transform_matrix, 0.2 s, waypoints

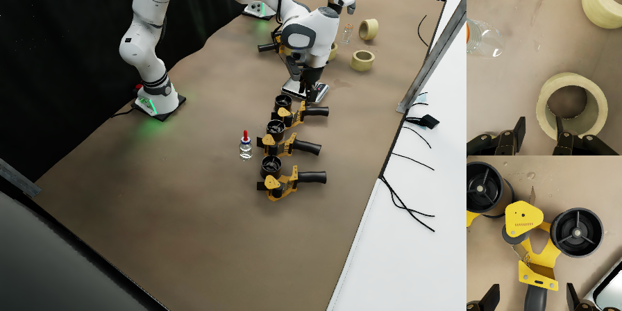R 604 -282 114, -6 -4 -100, -64 77 1, 81. L 504 280 99, 0 0 -100, 35 -94 -1, 40. Camera 851 -1134 867, -37 48 -80, 84 54 -6
right matrix: -0.764 -0.642 -0.062 0.604 -0.640 0.767 -0.045 -0.282 0.076 0.005 -0.997 0.114; gripper: 0.081
left matrix: 0.937 0.349 -0.004 0.504 0.349 -0.937 0.004 0.280 -0.002 -0.005 -1.000 0.099; gripper: 0.040

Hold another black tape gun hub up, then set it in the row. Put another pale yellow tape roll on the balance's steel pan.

right matrix: -0.765 -0.641 -0.062 0.604 -0.639 0.768 -0.044 -0.283 0.076 0.006 -0.997 0.114
left matrix: 0.937 0.350 -0.003 0.504 0.350 -0.937 0.005 0.280 -0.001 -0.005 -1.000 0.099
